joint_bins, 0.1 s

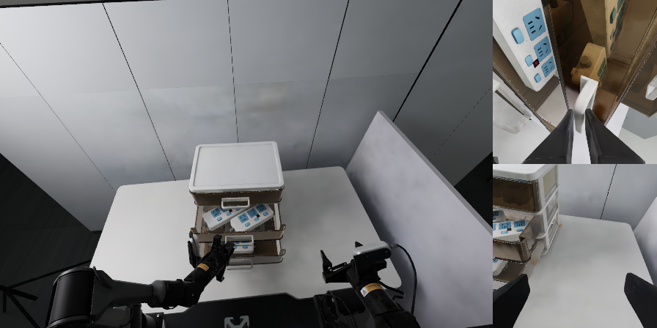R joints 3 -1 -29 0 63 -8, 108 -304 267, 88 5 -46, 11 -99 9, 100. L joints -75 85 -24 -60 -39 -73, 199 17 155, 70 -55 -46, 52 -5 85, 11. Camera -118 -29 920, 67 -4 -74, -9 -100 -3

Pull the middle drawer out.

128 128 128 128 128 128 255 114 127 128 113 121 133 16
